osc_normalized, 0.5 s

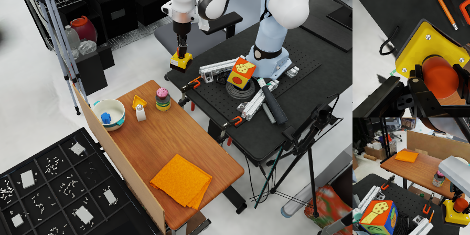R 299 -220 134, 0 -1 -100, 52 86 0, 39. Camera 871 544 939, -34 -48 -81, -81 58 0

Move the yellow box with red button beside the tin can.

[0.267, 0.027, 0.127, 0.001, 0.002, -0.103, 1.00]
